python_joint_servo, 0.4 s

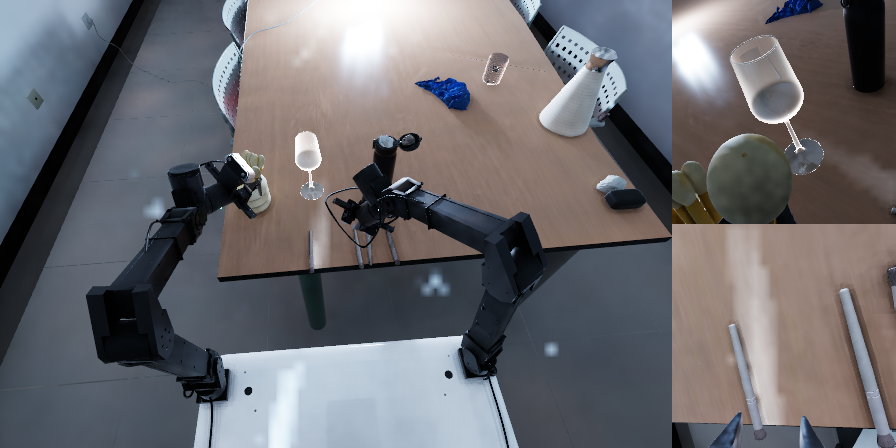R joints 33 98 75 -35 -7 57, 347 -46 119, 34 38 -86, -28 -83 -48, 27. L joints -2 84 60 1 40 38, 422 186 233, 69 -66 -30, -72 -59 -35, 13. Camera -179 22 881, 57 -3 -82, -8 -100 -2
right.servo_j([0.583, 1.719, 1.314, -0.617, -0.125, 0.997])
right.gripper.move(0.027)
left.servo_j([-0.031, 1.469, 1.051, 0.016, 0.694, 0.668])
left.gripper.move(0.013)

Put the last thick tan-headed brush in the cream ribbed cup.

right.servo_j([0.549, 1.682, 1.238, -0.655, -0.042, 0.782])
left.servo_j([0.003, 1.616, 1.358, -0.262, 0.583, 0.569])
left.gripper.move(0.000)
